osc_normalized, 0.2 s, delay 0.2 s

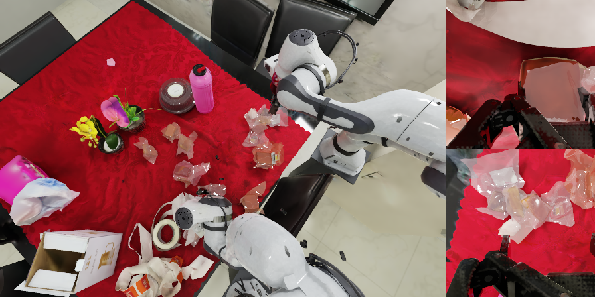R 359 -293 254, 0 0 -100, -36 93 1, 87. L 340 145 35, -3 -36 -93, 100 -8 0, 53. Camera 255 200 1022, 19 -26 -95, -80 -60 0

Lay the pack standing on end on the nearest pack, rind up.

[0.000, 0.000, 0.000, 0.000, 0.000, 0.000, -1.00, -0.026, -0.021, 0.128, 0.132, 0.006, 0.065, 0.70]
